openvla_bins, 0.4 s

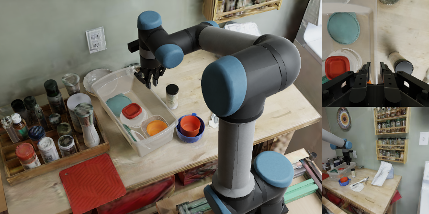R -34 -89 1412, 1 63 78, 84 -43 33, 19. Camera 1201, 0 -63 -78

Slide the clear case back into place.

128 139 142 128 128 128 96
